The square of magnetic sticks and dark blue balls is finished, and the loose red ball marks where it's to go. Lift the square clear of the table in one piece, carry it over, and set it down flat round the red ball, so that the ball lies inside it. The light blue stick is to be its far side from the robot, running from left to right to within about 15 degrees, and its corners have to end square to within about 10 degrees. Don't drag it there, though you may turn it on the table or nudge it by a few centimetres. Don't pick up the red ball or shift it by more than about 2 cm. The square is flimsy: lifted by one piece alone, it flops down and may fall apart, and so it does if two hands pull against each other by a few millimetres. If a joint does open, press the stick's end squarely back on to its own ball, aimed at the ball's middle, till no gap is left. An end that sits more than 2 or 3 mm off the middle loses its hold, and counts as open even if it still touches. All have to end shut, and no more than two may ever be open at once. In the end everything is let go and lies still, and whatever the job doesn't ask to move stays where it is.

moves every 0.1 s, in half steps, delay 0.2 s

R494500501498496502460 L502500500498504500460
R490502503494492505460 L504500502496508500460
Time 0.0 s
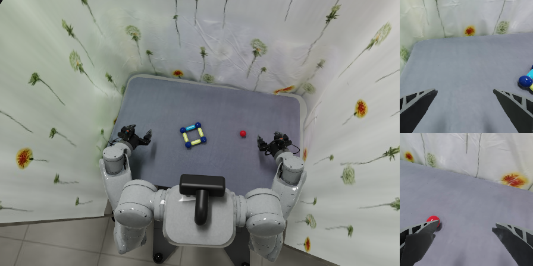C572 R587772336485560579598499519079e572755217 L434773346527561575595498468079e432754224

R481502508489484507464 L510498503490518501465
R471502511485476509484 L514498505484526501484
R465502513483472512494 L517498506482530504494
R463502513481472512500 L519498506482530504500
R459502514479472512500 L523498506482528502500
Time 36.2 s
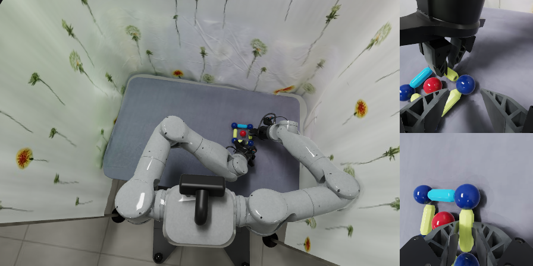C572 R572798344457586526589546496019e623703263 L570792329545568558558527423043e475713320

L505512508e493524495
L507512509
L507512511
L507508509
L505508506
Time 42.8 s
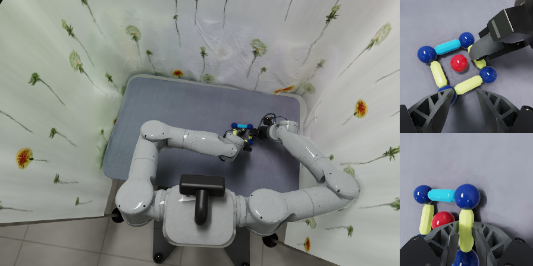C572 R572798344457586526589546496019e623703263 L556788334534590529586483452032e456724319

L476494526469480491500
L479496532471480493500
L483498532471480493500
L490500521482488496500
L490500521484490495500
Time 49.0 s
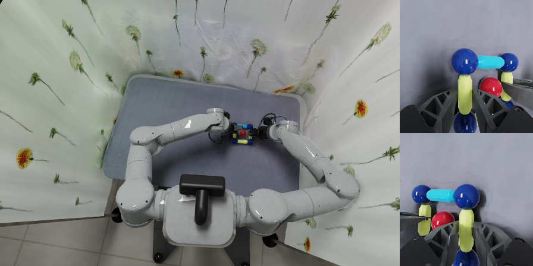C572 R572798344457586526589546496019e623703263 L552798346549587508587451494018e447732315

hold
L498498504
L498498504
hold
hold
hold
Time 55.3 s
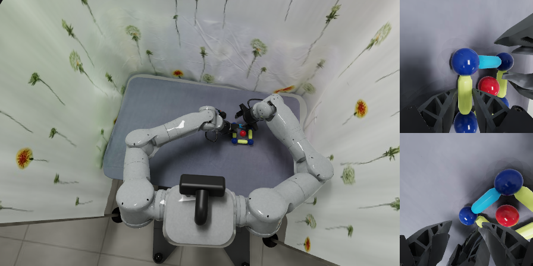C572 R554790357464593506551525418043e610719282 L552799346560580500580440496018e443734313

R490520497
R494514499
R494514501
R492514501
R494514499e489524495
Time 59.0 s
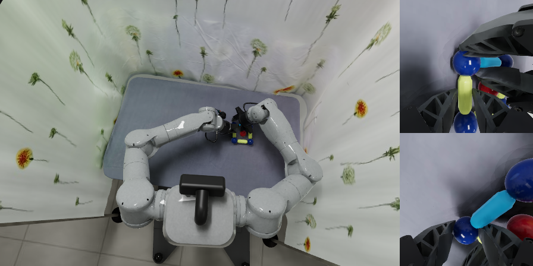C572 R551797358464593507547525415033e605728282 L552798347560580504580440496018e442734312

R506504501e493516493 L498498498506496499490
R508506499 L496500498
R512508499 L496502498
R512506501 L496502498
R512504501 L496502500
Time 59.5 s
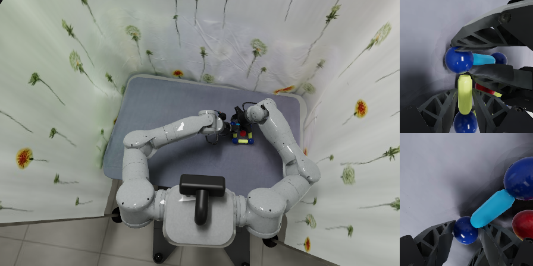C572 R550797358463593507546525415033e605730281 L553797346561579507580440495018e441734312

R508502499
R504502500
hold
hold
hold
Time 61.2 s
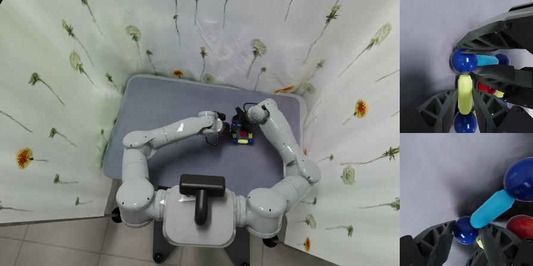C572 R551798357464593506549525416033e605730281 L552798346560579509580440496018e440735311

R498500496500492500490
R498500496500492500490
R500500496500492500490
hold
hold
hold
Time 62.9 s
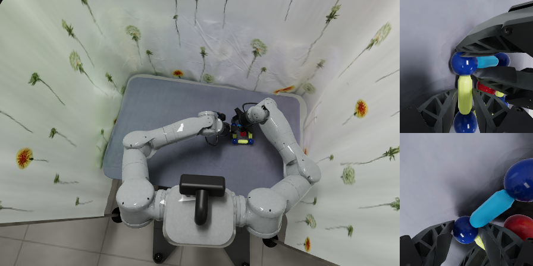C572 R551798355464593504555524420043e605729281 L552798346560580509580440497018e440735311

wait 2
R506490501
R510480499
R518462498
R524450498
R534450495502498500500
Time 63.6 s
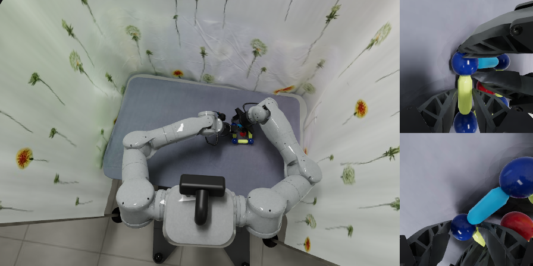C572 R553793355463593503554524420042e607727280 L552798346560579509580440496018e440735311

R535454489502494500500
R543464482502488500500
R544468478502482500500
R546476474500482500500
R543478470502482500500
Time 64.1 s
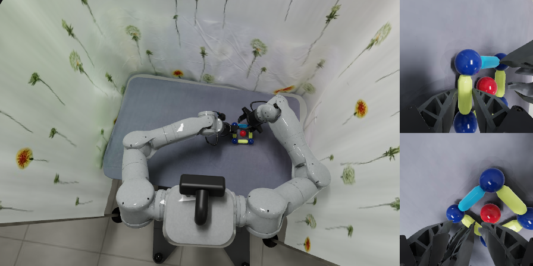C572 R561785350463593500561525425042e612723276 L552798346560579509580440496018e440735311

R539484462502482498500
R532492457500482498500
R519498470500490500500
R516500476500492500500
R514498475500490500500
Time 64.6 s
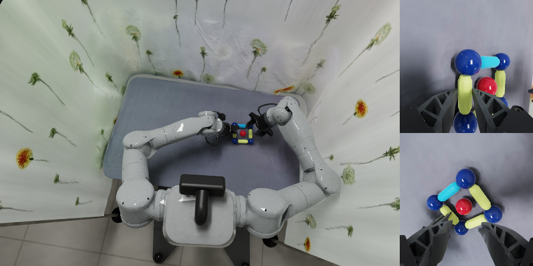C572 R569782342463593496571525434042e616719271 L552798346560579509580440496018e440735311

R512500475500490500500
R508500479500492500500
R507500485
R503500490500496502500
R505500489
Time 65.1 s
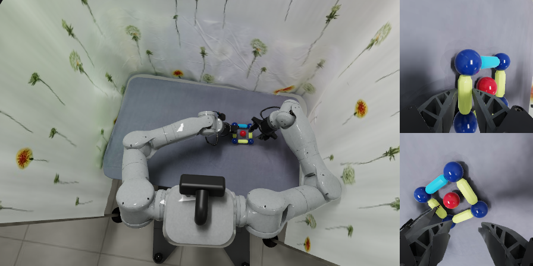C572 R572782337464593493576525440042e617721267 L552798346560579509580440496018e440735311

R503500488500496500500
R505500487
R507498489498496500500
R507498489498496500500
R503498494
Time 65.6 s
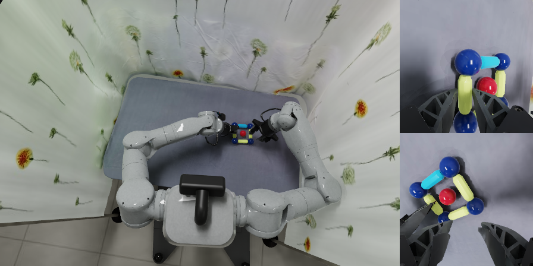C572 R573782334464593493578525442042e617721265 L552798346560579509580440496018e440735311

R502498498
hold
hold
R497498510500504500500
R492500519500510502500
R483500538500516504500
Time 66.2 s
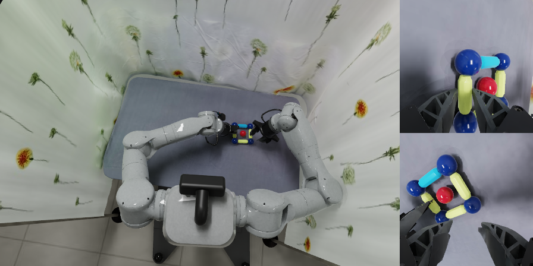C572 R573782334464593493577525441042e617721265 L552798346560579509580440496018e440735311

R480500548500522504500e493494529
R475498553500522504500e493492533
R479498550500522502500
R469498551502522504500
R466502545502522504500
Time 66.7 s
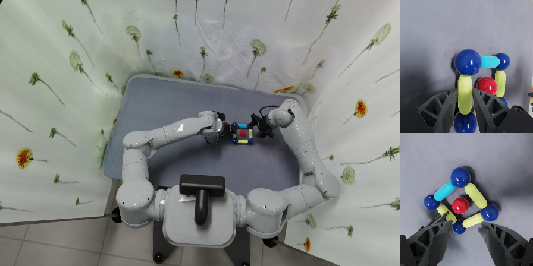C572 R568782344461592499565527429042e615722270 L552798346560579509580440496018e440735311

R478500528500514502500
R480502520500508502500
R480502522500510500500
R476502520500508502500
R482500518502506502500
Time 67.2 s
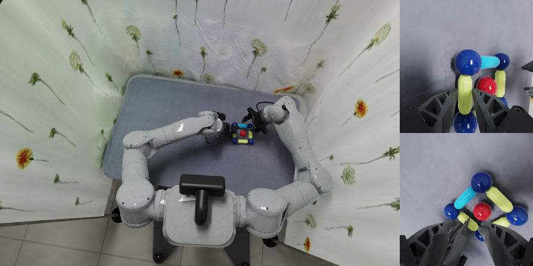C572 R561783351459591504554528421042e612725274 L552798346560579509580440496018e440735311

R487502515
R489502513
R489500511
R491500511e497494512
R491500511
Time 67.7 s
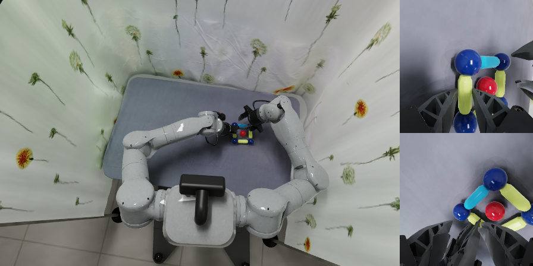C572 R557784354459591506553529420042e610726276 L552798346560579509580440496018e440735311

R493500511
R493500509
R497500506
R498500504
R500500504
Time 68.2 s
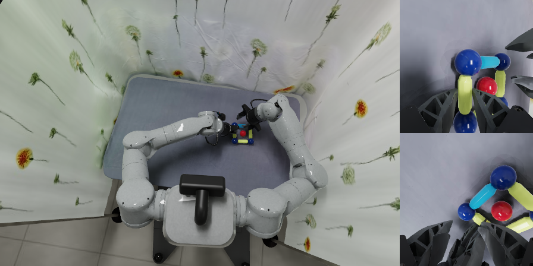C572 R556784355458591506553529420042e609726278 L552798346560579509580440496018e440735311

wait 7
R496512500
R492526501
R486538497
R486538495
R487534495
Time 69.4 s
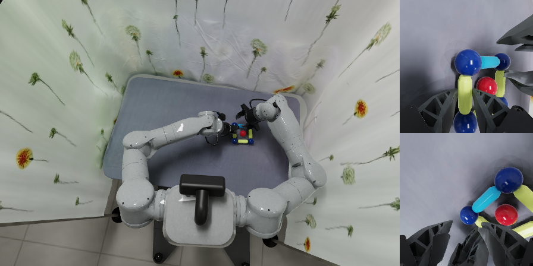C572 R555787357459591507552530420042e608727278 L552798346560579509580440496018e440735311

R493520495
R493516495
R494516497
R494518497
R494516497
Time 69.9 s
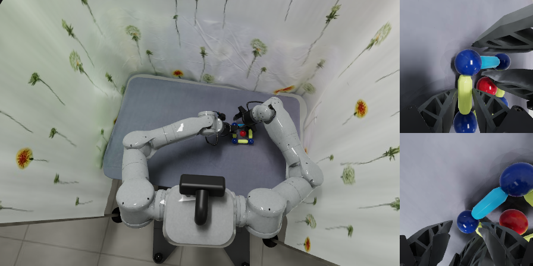C572 R552792356459591507552529420042e606729279 L552798346560579509580440496018e440735311

R494514497
R494514497
R496514496
R496512496
R498508496
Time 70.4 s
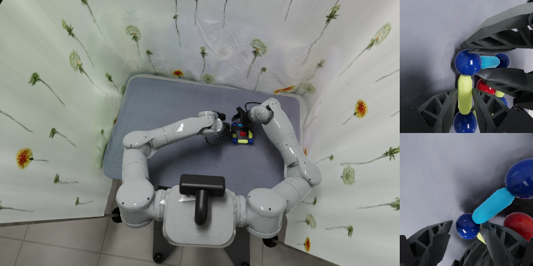C572 R551795357459591506552529420042e605730279 L552798346560579509580440496018e440735311

R500504496
R500504496
R500504496
hold
hold
hold
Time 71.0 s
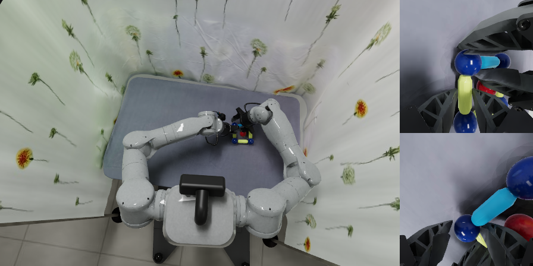C572 R551796356459591506552529420042e605731279 L552798346560579509580440496018e440735311

hold
R502500500
R502498500
R502498500500500500493
R502498500500500500493
R502498500500500500486
R500498500500500500486
R500500500500500500486
R500500500500500500493
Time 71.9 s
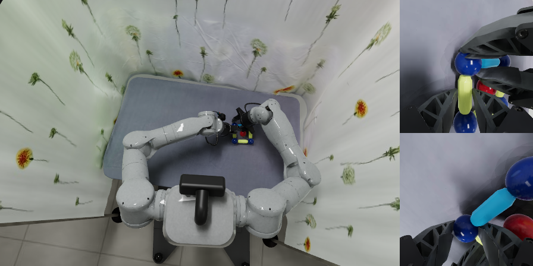C572 R551796356459591506552529420033e605731279 L552798346560579509580440496018e440735311

R500500500500500500493
R500500500500500500493
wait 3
R500502500500500496490
R500504502499500494490
R498506502499500492490
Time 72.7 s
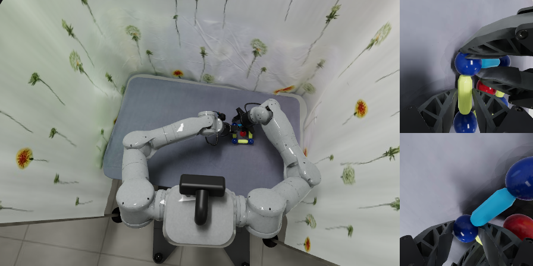C572 R551796356459591506552529420033e605731279 L552798346560579509580440496018e440735311

R496506502499500492490
R496504502499500492490
R496504502501500492490
R496502502
hold
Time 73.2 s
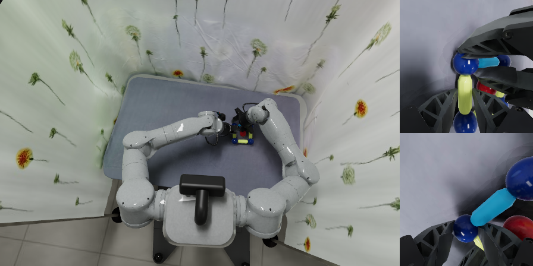C572 R551798356466594505554524419033e604731281 L552798346560579509580440496018e440735311

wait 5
R500500498
R498500498
hold
hold
hold
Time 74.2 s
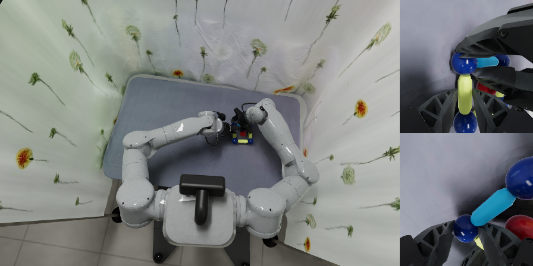C572 R551798356467594506554525420033e604731281 L552798346560579509580440496018e440735311

hold
R500500496
R500500496
R500500496
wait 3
R500500498498500500514
R500500498498500500513
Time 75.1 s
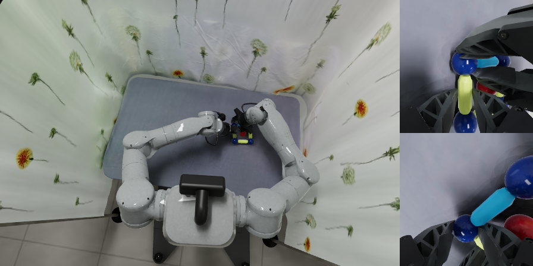C572 R551798356467594506554525420034e604731280 L552798346560579508580440496018e440735311

R498500498500500500510
hold
hold
hold
hold
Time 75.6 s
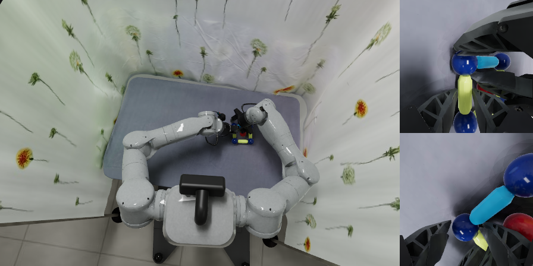C572 R551798356467594506554524420045e604731280 L552798346560579509580440496018e440735311

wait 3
R504492502
R508486503
R510476503
R513470505
R518458504
R524450502
R534452497502498500500
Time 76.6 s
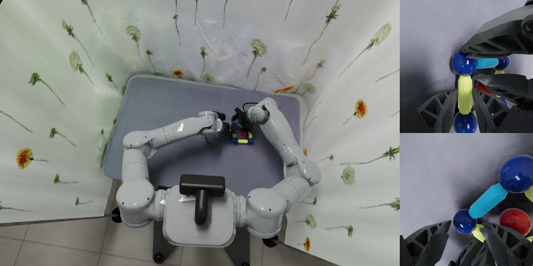C572 R552793355466594505555524420045e606729280 L552798346560579509580440496018e440735311

R541460490502496500500
R549468483500492498500
R548472479500488498500
R548476477502486498500e528466479
R548478475502486498500e530464475
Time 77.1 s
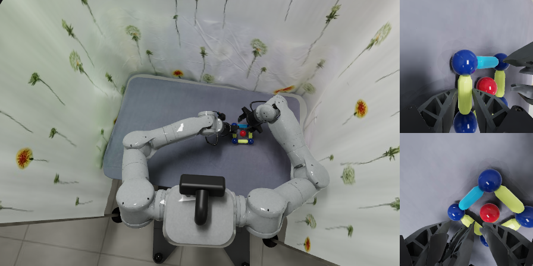C572 R561784351466594502560524424045e611724276 L552798346560579509580440496018e440735311

R543486466502486498500
R535492463502486498500
R522498472500492500500
R518500478500494500500
R516500478500492500500
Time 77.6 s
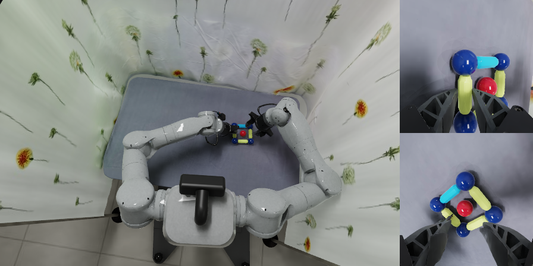C572 R569781342466594499569524432045e617717270 L552798346560579509580440496018e440735311

R518498478500494498500
R514498483500496498500e513476487
R511498489e511476491
R513498493502496498500
R509496493
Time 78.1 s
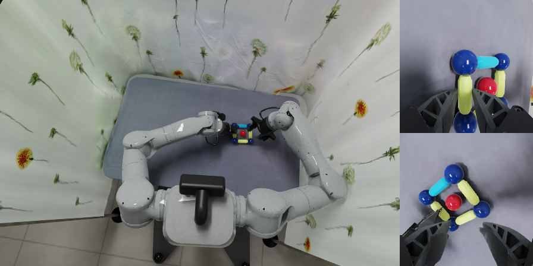C572 R571782337466594496573524435045e619715266 L552798346560579509580440496018e440735311

R509496493500498500500
R511498491
R511500493500498500500
R511500491
R506498495
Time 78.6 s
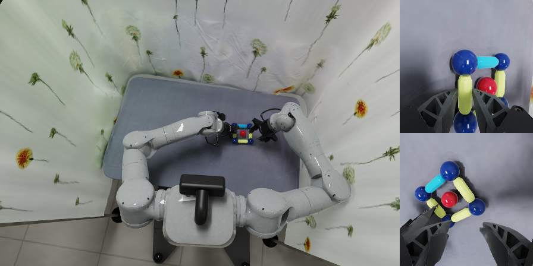C572 R572781335466594496574524437045e620713265 L552798346560579509580440496018e440735311

R504498500
R504498502
R504498502
R504498502
R504500502
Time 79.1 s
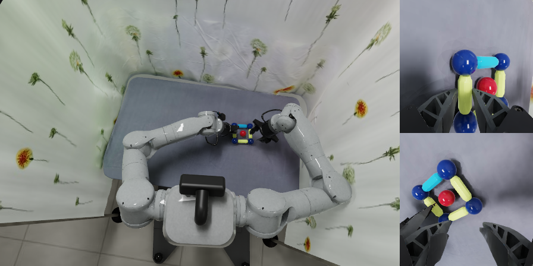C572 R573781334466594496574524437045e620713264 L552798346560579509580440496018e440735311

hold
hold
L500500500500500500514
L500500500500500500512
L500500500500500500509
hold
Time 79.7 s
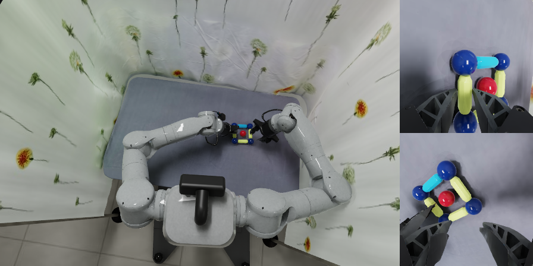C572 R573781335466594496574524437045e620713264 L552798346560579509580440496029e440735311

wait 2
L494494499
L490488499
L482476500
L478464500
L476456500
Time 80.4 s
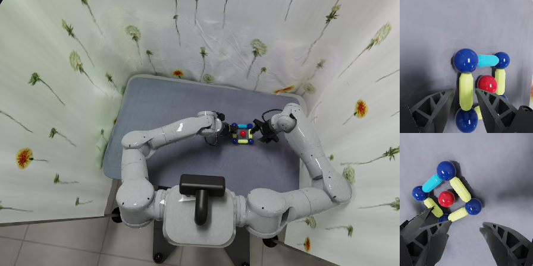C572 R573781335466594496574524437045e620713264 L549795346560580508580440497029e437733311

L480452500
L486456499
L490464501
L494480501
L498492502
